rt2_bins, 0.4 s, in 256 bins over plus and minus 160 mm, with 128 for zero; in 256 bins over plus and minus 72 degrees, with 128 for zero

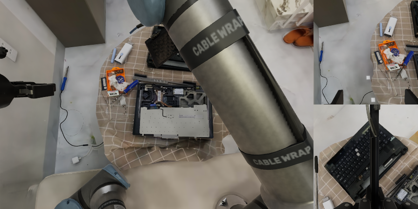R 634 -53 340, 25 -7 -97, -76 -64 -15, 13. L 371 354 321, 49 1 -87, -3 -100 -2, 87. Camera 199 5 728, 32 5 -95, 6 -100 -4

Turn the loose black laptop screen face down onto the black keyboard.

0 129 129 117 145 116 78 255 128 128 128 128 128 128 1
